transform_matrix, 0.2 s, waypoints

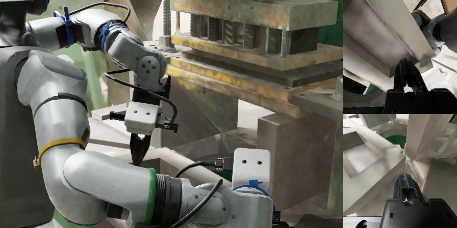R 209 -314 36, 62 58 -53, 68 -73 -1, 0. L 163 -92 62, -24 -6 -97, -73 66 14, 0. Camera -273 -755 421, 58 75 -32, 79 -61 0
right matrix: 0.397 0.679 0.618 0.209 0.357 -0.734 0.577 -0.314 0.845 -0.009 -0.534 0.036; gripper: 0.000
left matrix: -0.635 -0.735 -0.240 0.163 -0.745 0.664 -0.064 -0.092 0.206 0.138 -0.969 0.062; gripper: 0.000

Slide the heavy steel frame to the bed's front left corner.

right matrix: 0.399 0.680 0.615 0.208 0.350 -0.733 0.583 -0.308 0.847 -0.018 -0.531 0.031
left matrix: -0.630 -0.734 -0.255 0.163 -0.752 0.658 -0.037 -0.090 0.195 0.168 -0.966 0.045
